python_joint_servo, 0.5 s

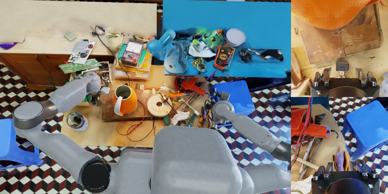R joints 6 16 -61 117 132 -19 61, 435 -324 118, 36 -9 -93, -26 -97 0, 40. L joints 156 30 -96 -89 -4 22 60, 447 388 50, 1 10 -100, -99 13 0, 59. Camera 16 59 1258, 37 1 -93, 8 -100 2
right.servo_j([0.101, 0.271, -1.058, 2.045, 2.300, -0.340, 1.064])
right.gripper.move(0.040)
left.servo_j([2.728, 0.517, -1.683, -1.553, -0.070, 0.378, 1.052])
left.gripper.move(0.059)

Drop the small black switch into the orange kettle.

left.servo_j([2.731, 0.571, -1.582, -1.490, -0.128, 0.349, 0.948])
left.gripper.move(0.060)
